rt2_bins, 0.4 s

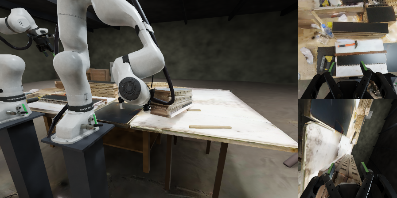R 156 -586 161, 92 17 -35, 29 31 91, 91. L 347 332 403, 48 -2 -88, -2 -100 1, 91. Camera -503 -818 355, 91 30 -27, 31 -95 0

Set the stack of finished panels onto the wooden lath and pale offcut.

0 113 88 130 128 127 138 0 128 128 128 128 128 128 0
